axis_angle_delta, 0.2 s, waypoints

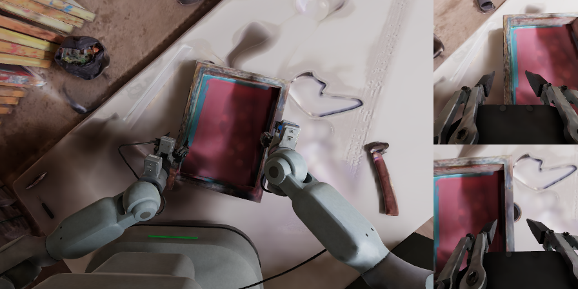R 363 -340 233, 32 -8 -94, -25 -97 0, 66. L 363 -2 230, 62 -16 -77, -25 -97 0, 66. Camera 299 -198 1147, 4 7 -100, 0 -100 -7

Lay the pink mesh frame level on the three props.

done
